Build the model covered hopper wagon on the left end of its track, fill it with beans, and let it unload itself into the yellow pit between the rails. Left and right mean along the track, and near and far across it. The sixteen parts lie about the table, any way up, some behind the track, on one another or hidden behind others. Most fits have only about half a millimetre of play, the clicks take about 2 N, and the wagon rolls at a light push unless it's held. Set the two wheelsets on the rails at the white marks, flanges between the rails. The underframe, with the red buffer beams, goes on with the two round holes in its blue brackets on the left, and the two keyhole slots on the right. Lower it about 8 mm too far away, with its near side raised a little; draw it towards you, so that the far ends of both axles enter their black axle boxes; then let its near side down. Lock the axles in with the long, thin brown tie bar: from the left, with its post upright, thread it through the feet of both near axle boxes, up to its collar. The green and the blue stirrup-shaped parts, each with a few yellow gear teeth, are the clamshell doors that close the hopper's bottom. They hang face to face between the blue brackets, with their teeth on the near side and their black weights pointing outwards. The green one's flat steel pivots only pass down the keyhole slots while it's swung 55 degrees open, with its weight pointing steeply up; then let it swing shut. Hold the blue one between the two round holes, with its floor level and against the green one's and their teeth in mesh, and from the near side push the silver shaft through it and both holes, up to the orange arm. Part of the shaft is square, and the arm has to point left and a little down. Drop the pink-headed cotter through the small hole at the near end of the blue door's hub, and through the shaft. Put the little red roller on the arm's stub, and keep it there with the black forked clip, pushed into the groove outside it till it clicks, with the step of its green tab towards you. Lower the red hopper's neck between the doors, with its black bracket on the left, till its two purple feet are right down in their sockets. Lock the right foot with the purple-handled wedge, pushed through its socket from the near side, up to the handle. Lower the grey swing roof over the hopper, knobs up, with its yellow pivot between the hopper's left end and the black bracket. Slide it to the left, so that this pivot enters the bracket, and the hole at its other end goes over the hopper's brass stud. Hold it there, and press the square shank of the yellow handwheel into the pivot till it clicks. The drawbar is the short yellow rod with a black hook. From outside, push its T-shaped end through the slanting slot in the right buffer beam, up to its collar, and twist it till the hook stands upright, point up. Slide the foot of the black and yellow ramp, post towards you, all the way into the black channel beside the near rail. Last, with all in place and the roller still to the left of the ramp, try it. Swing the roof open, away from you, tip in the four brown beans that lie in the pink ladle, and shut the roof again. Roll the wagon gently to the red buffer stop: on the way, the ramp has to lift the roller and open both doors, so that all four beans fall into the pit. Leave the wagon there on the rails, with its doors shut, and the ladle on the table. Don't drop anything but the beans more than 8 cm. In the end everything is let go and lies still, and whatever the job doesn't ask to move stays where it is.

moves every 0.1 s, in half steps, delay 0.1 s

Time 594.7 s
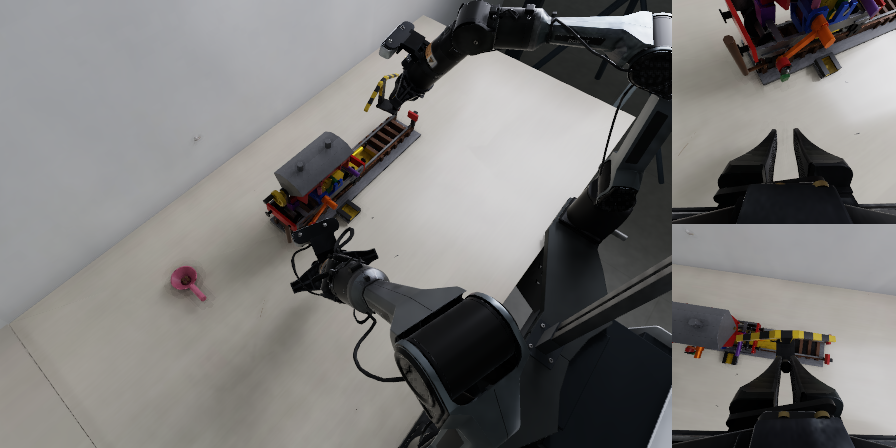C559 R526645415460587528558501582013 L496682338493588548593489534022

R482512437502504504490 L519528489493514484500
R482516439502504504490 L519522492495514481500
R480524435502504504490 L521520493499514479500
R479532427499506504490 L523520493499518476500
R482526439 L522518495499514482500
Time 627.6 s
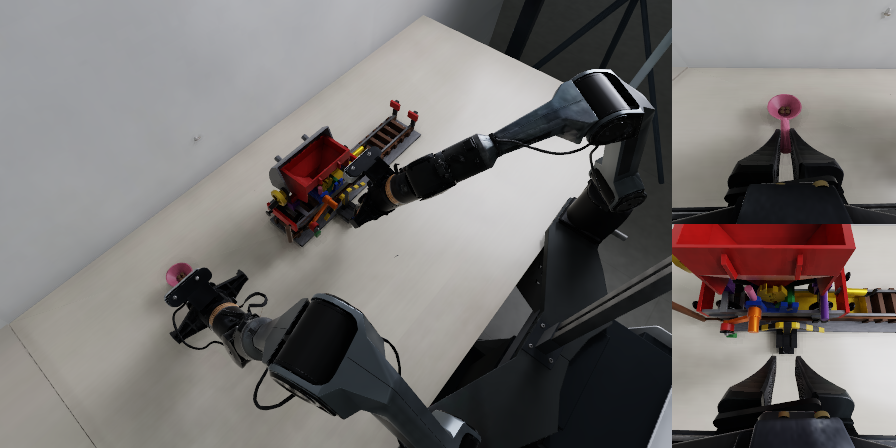C559 R511677372462586533568502573025 L429684328439555557567498574012

L504426501
L502446501
L499466502
L497480500
L497484500
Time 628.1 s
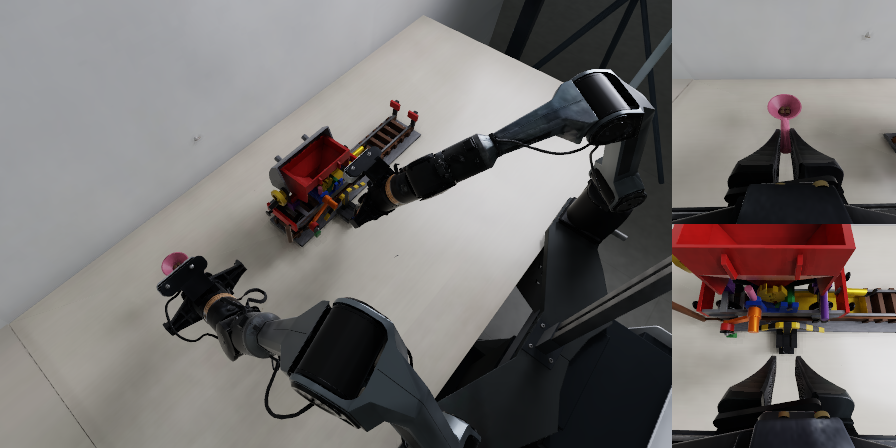C559 R511677372462586533568502573025 L430676328440555558569498573012

L497484500
L497484500
L497486500
L497490500
L499494502
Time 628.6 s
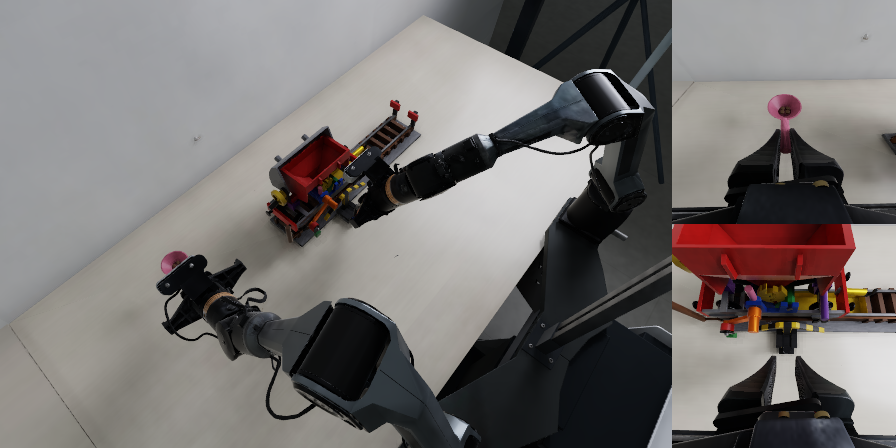C559 R511677372462586533568502573025 L430674328440554559569499572012

L499496502
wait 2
R535472495492500507500 L507456523507504511490
R570444492483502515500 L514414547513508518490
R593422490475504521500 L529390569515510517490
R594412485473506527500 L542384585514512511490
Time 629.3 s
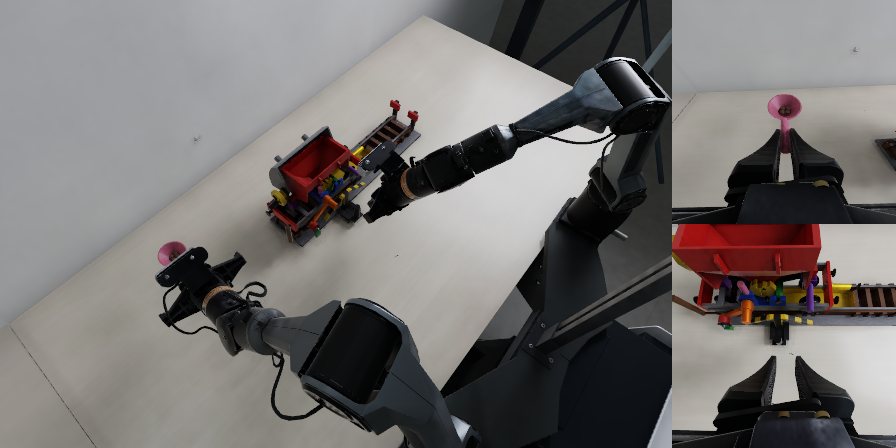C559 R522669372458586529568508573025 L431664333438547563572501570012

R594412485472506526500 L552402588510510503490
R595416487473506524500 L556424583507508495490
R584426488475506521500 L555450572502506491490
R573436489481504518500 L551468561500504490490
R564444490483502515500 L546476555497502490490
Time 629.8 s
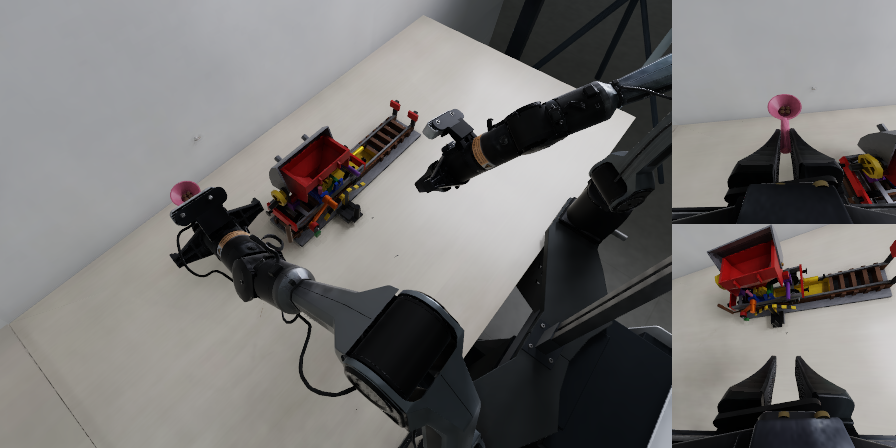C559 R541652370446582517568532566025 L441647351442542570576498565012

R545464492490500510500 L532486536498500493490
R546466493489502507500 L535482536498500493490
R555462495488502508500 L543478542501500493490
R566452494486502512500 L551470551501498493490
R548466495489500507500 L542478541501500493490
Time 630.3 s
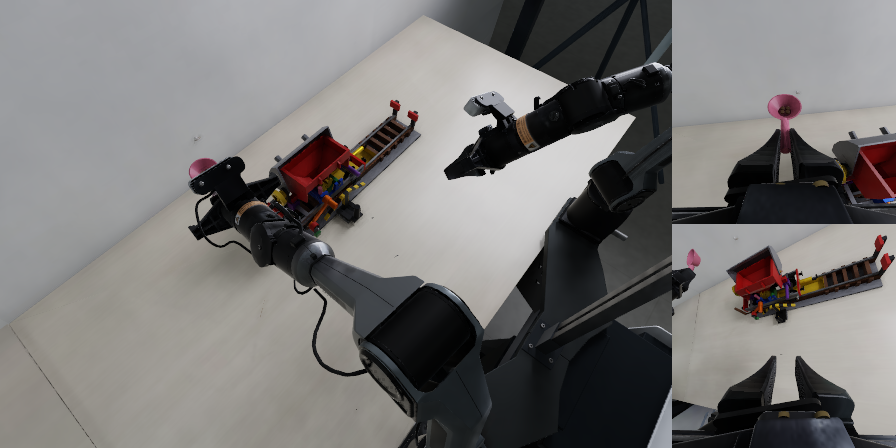C559 R552641369438578510566544561025 L449642360445545570577495564012

R524486496 L547482537499498494490
R507500498 L553482540499504489490
R501504498 L540488527497500490490
L526494516
L512502504500494500490
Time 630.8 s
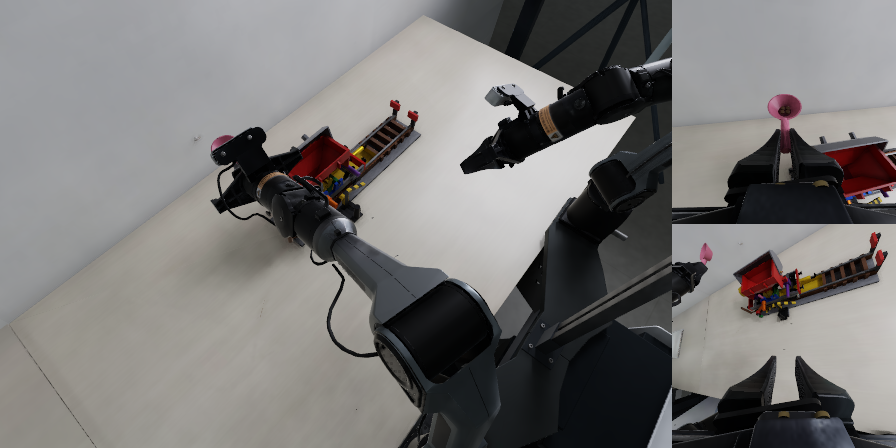C559 R555639368437577508565547560025 L458637367448547571578492562012

L527496517500492500490
L529494521502494501490
L552486531503492500490
L567478535503494500490
L574476536504494498490
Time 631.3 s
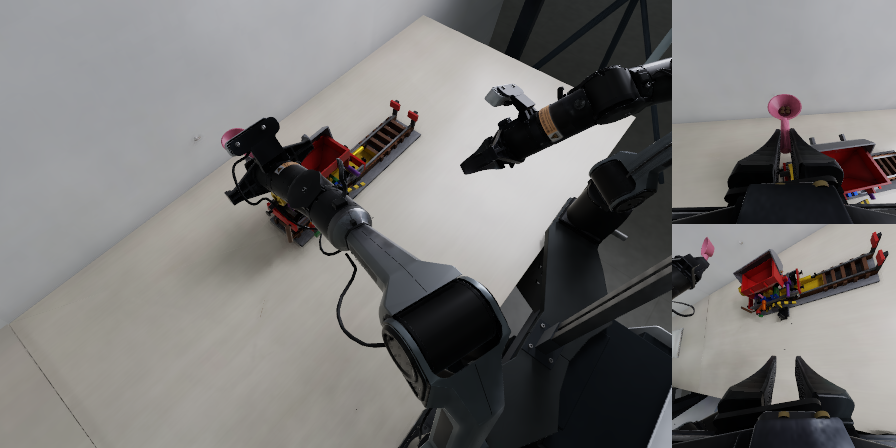C559 R555639368437577508565546560025 L465635372446547570576491564012

L557480525501494498490
L557498518498492496490
L563512514495490496490
L570522515494486495490
L555518511494490498490
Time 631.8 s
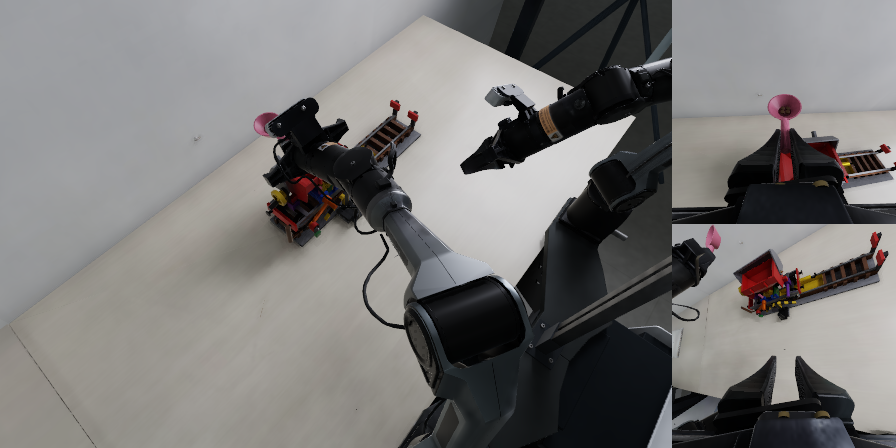C559 R555639368437577508565546560025 L478633377446547569575489566012

L553530507492490501490
L556548501489488501490
L555558498489486501490
L545556495487488500490
L530558491486490502490
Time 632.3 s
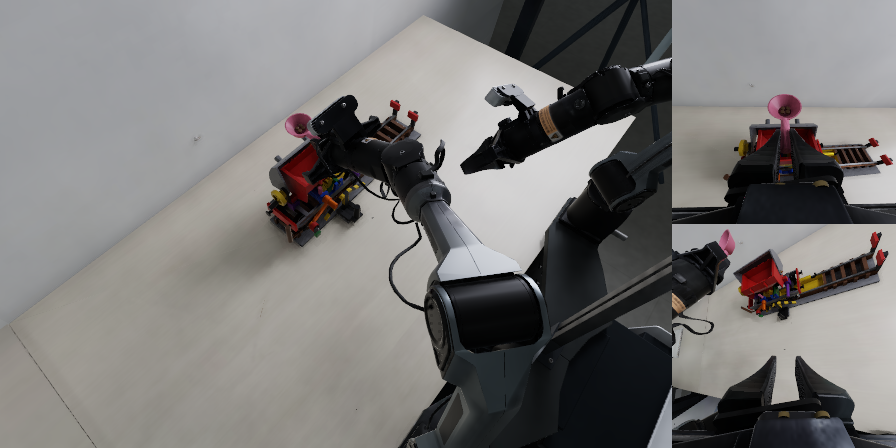C559 R555639368437578508565546560025 L492636380443549566571490569012

L523558488486492504490
L515558484486492504490
L512554484486492504490
L512546489486494504490
L509540489488494506490
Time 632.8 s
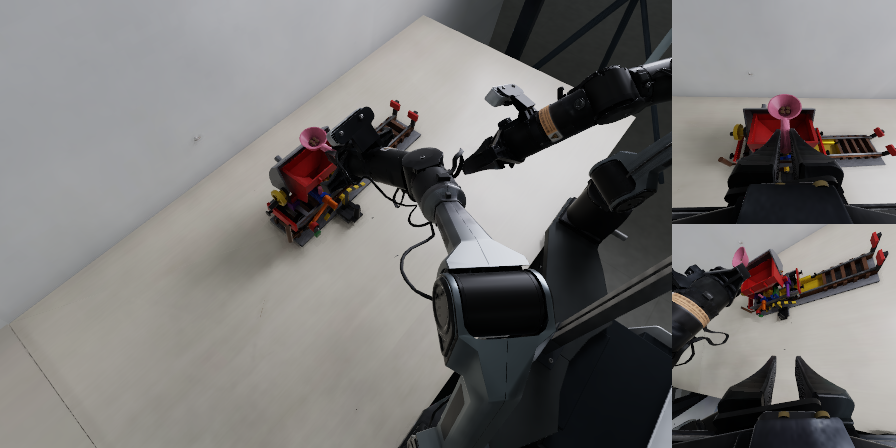C559 R555639368437578508565546560025 L497643379441552562569494572012

L506538487489494504490
L503538487489494504490
L503538487489494504490
L504538488491496505490
L502532488491496505490
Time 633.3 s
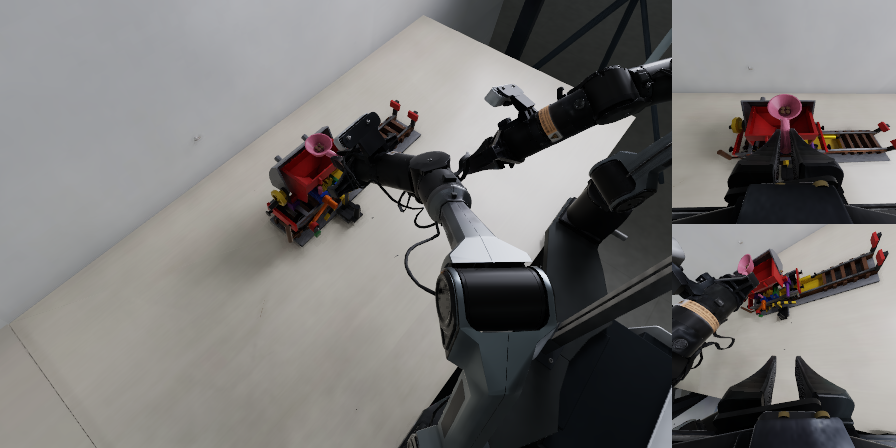C559 R555639368437578508565546560025 L500647378440553560569496573012

L499526489492496504490
L495522491492496504490
L495522491492496504490
L495520491492496504490
L495520491492496504490
L496518492495496503490
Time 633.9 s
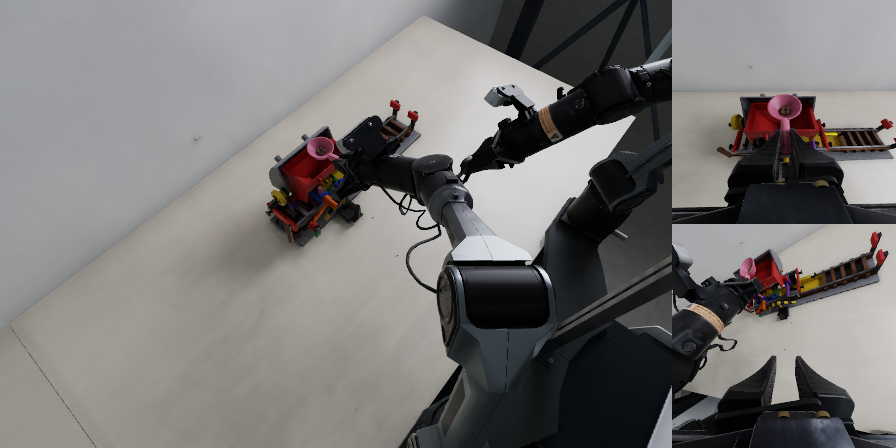C559 R555639368437578508565546560025 L500649378439553558568498573012

L498512493
L498508496
hold
hold
hold
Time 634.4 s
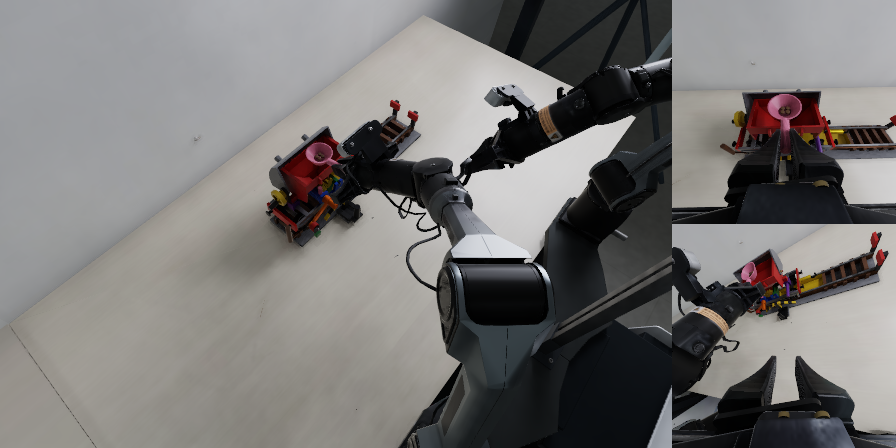C559 R555639368437578508565546560025 L500650377438554557567500574012

hold
hold
L492502494490506510490
L483502489479512519490
L480502487470518527490
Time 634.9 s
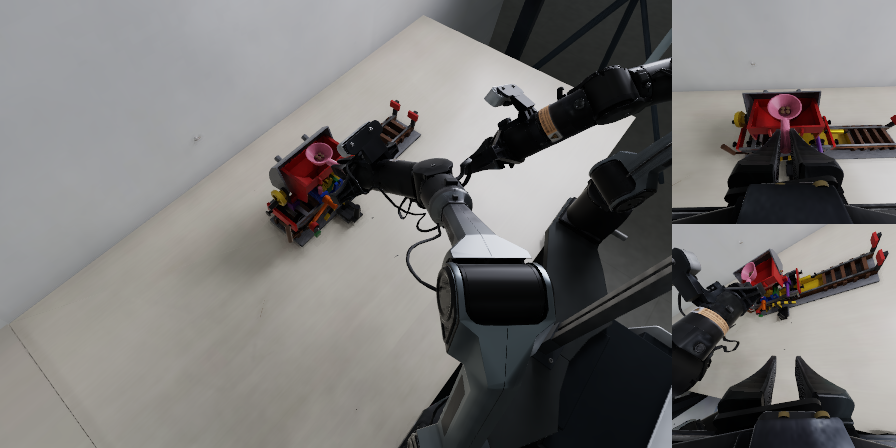C559 R555639368437578508565546560025 L499651376437554556569505572012

L477500487469520529490
L474496487471518530490
L473492486471518530490
L474488487472520532490
L474484487472520532490
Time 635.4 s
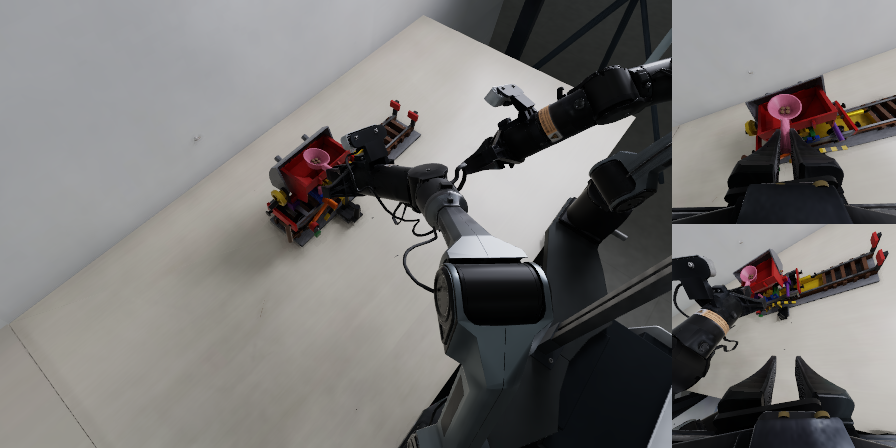C559 R555639368437578508565546560025 L496653374435553554575534556012

L474480487472518532490
L475474490472518532490
L475472490472518532490
L476472491471518530490
L476472491472518529490
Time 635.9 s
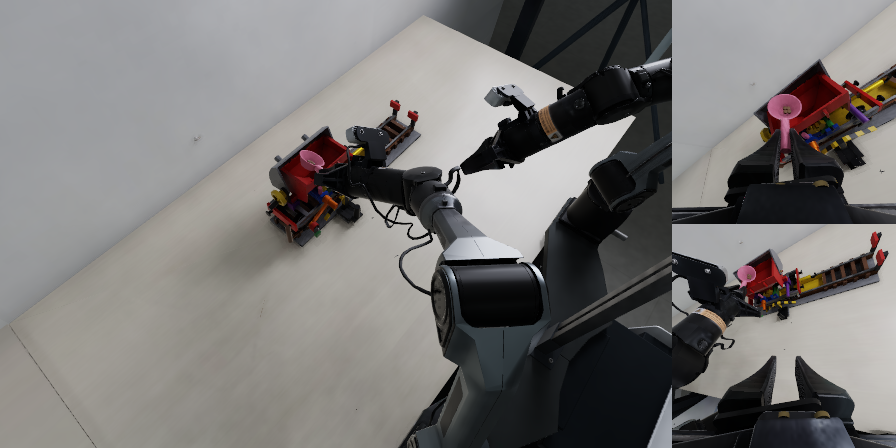C559 R555639368437578508565546560025 L492651373432551553572560535012

L478470493472518529490
L479468494473516527490
L483466496475516528490
L486466499475516528490
L486464502473518527490
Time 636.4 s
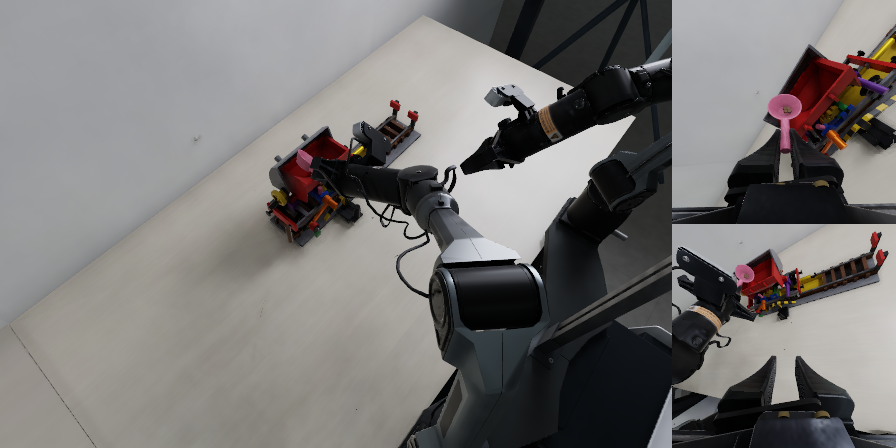C559 R555639368437578508565546560025 L490650371430549551562578510012

L491464505473518527490
L495466506473520527490
L499468504474518526490
L499472504473518524490
L501472506473518524490
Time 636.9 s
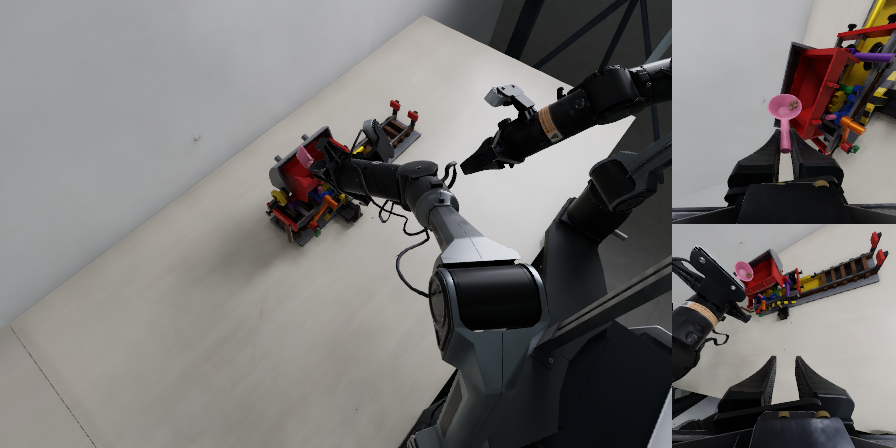C559 R555639368437578508565546560025 L489647372428547552546587485012

L502472507473516524490
L504474508473516524490
L505478509473518524490
L507482508470518525490
L507486508470518525490
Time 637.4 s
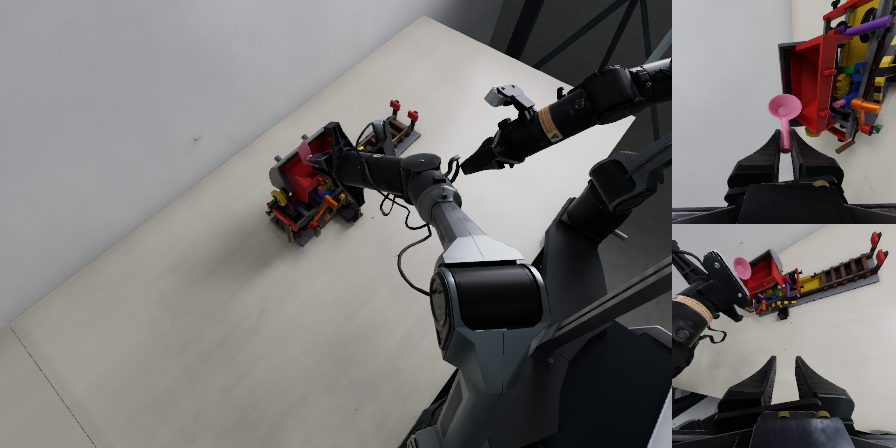C559 R555639368437578508565546560025 L489643374427544552524588459012

L505490507480512515490
L503494505491506505490
L502496504
L502496504
L502496504
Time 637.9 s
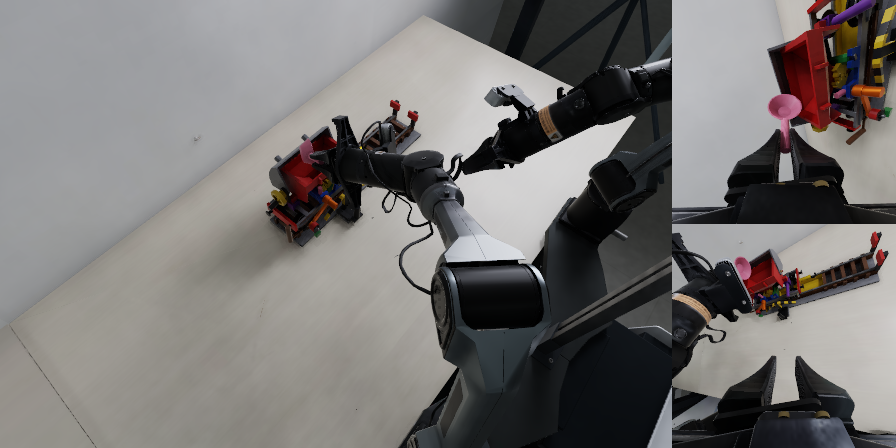C559 R555639368437578508565546560025 L489642374426543552515585450012

L502496504
L502498501
L502498501
hold
hold
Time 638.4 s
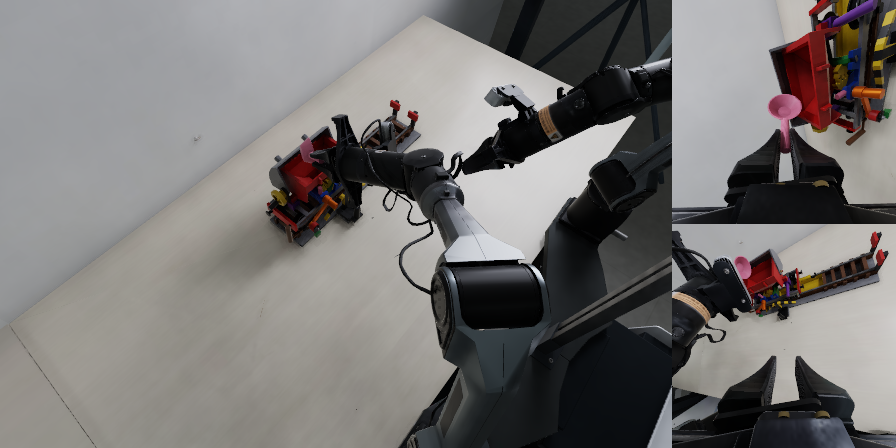C559 R555639368437578508565546560025 L489642374427544552516585451012

hold
hold
L485478506517498495490
L471456510532498489490
L457446512540496478490
L441440509542494473490
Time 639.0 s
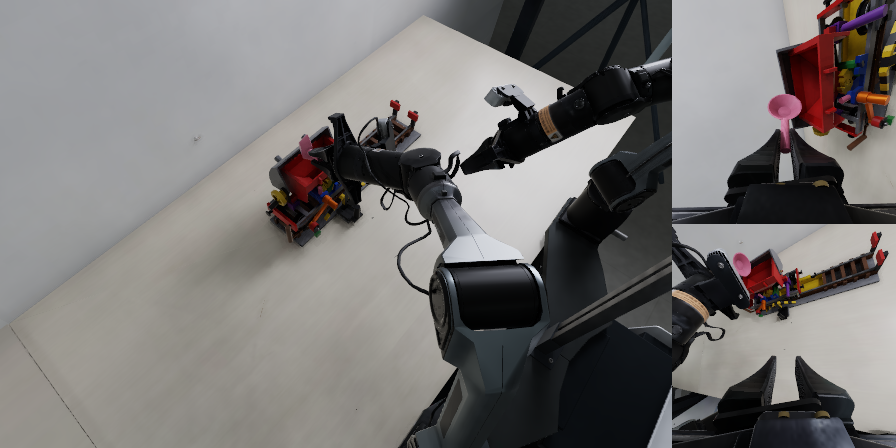C559 R555639368437578508565546560025 L487640376428543555522589460012

L435446504539492470490
L434456499539492467490
L435468494539492464490
L436472490540492463490
L436476484540492463490
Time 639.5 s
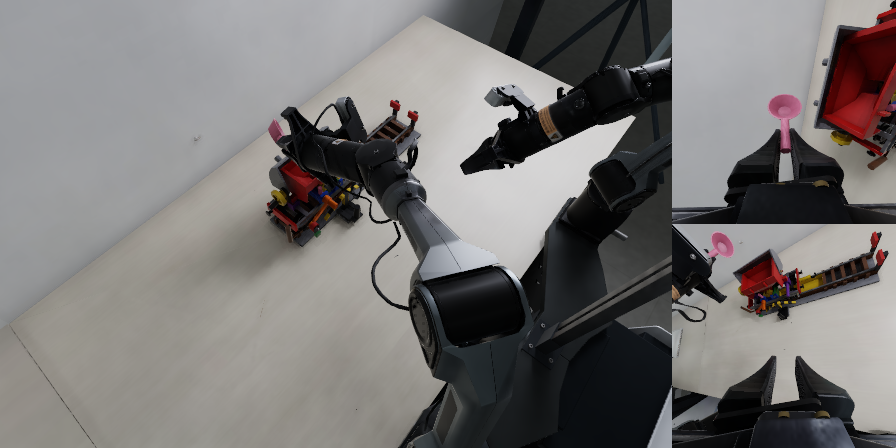C559 R555639368437578508565546560025 L473634375433544560544589484012

L435480482540492463490
L435494476537490463490
L434508470536488462490
L438526466530488463490
L442542461527486463490
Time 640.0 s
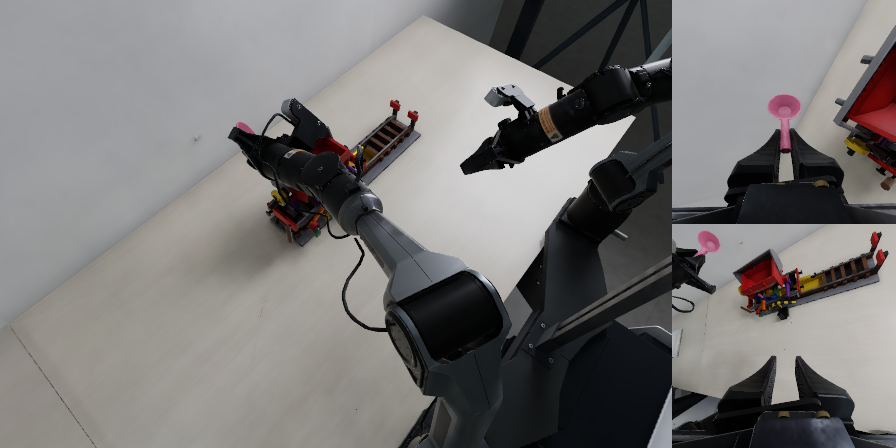C559 R555639368437578508565546560025 L458634370438545564564576508012

L457540471521490471490
L459546468519488469490
L459548462521488471490
L467540468517492475490
L464542461520488475490
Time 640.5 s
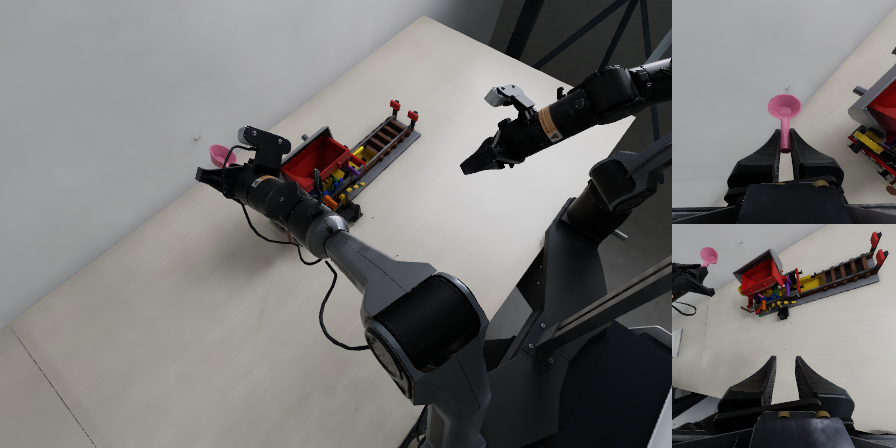C559 R555639368437578508565546560025 L449642363440548564575561524012

L463546457521488473490
L469540462520488478490
L467544455522484476490
L463544450524482476490
L470534461522486482490
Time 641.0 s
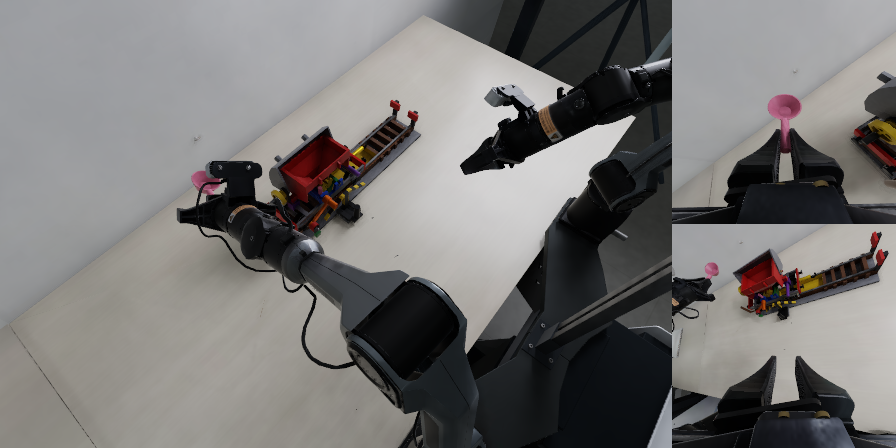C559 R555639368437578508565546560025 L442651354442551564582542540012

L467534455523484480490
L466536450525482479490
L473528458522484482490
L473540458521484481490
L473550458519484479490
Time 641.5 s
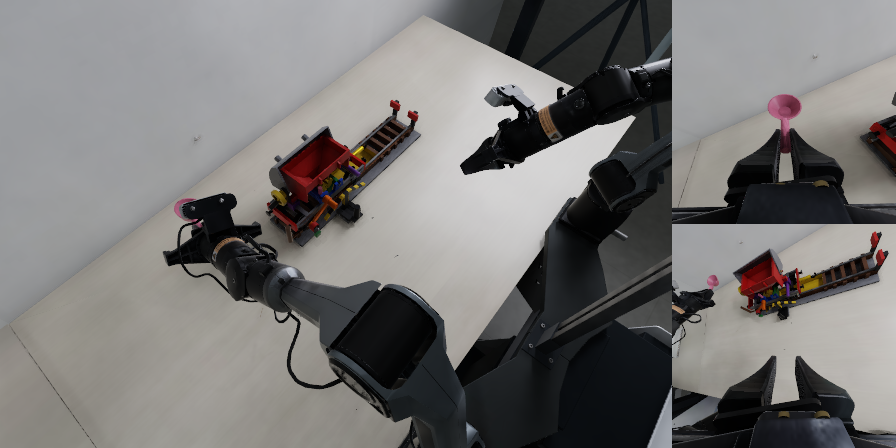C559 R555639368437578508565546560025 L435658345441551563580527554012

L475554457519484479490
L478564454517482478490
L481568457516482480490
L481572457515482481490
L485554468512486484490
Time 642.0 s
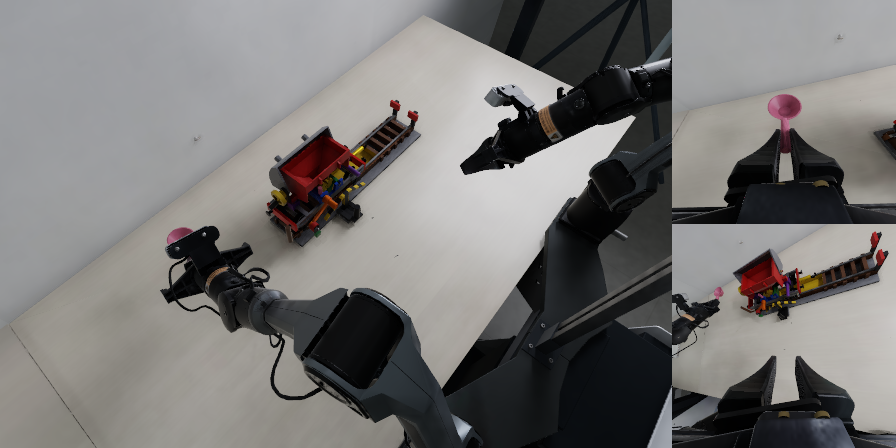C559 R555639368437578508565546560025 L431671337441554560576512564012

L488548470512488489490
L490542474510490490490
L492530478509492495490
L493530479507492495490
L495528483508494496490
